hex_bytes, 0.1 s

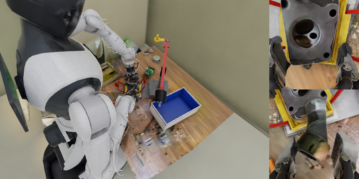R -12 850 546, 17 70 69, 94 9 -32, 62. L -16 869 679, 14 88 -46, -98 6 -18, 85. Camera 919, 0 81 58, 100 0 0

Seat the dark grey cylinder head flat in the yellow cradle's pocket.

800800800800800800D1F800800800800800800A29
